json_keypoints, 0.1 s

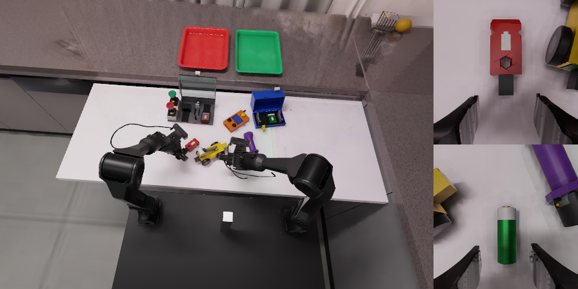R 233 -58 59, 42 -4 -91, -11 -99 -1, 43. L 267 200 55, 32 -28 -90, -67 -74 -1, 49. Camera -179 37 995, 46 0 -89, 5 -100 2
{"right": {"points": [182.3, -52.9, 167.8, 236.5, -26.4, 59.3, 229.5, -89.3, 58.9]}, "left": {"points": [228.5, 233.8, 163.9, 243.7, 174.4, 55.3, 290.0, 225.0, 55.7]}}

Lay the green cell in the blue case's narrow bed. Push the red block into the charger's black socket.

{"right": {"points": [187.8, -54.6, 155.2, 242.3, -28.8, 46.7, 234.5, -92.0, 46.3]}, "left": {"points": [233.8, 229.9, 150.8, 251.8, 175.0, 41.9, 289.9, 216.0, 41.9]}}
